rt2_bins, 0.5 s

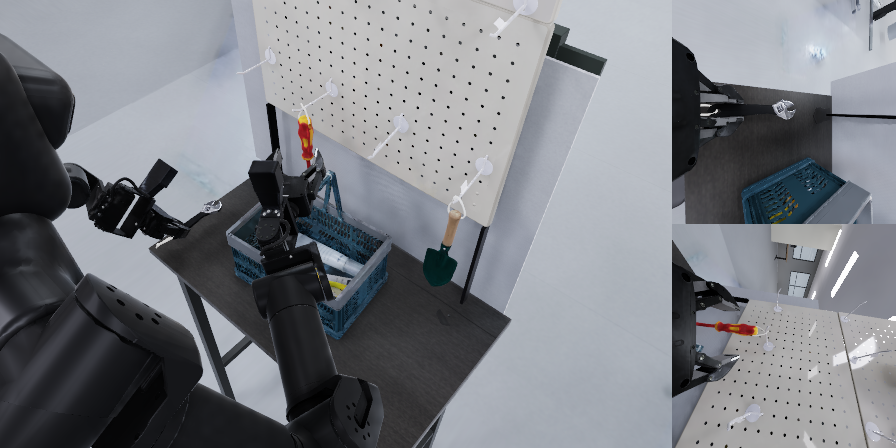R 512 51 352, 83 55 9, 53 -83 14, 69. L 371 329 51, 57 0 -82, 1 -100 0, 21. Camera 3 -508 1013, 49 45 -75, 67 -74 0

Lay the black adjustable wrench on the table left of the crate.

0 134 138 126 136 145 126 87 128 128 112 128 128 128 255
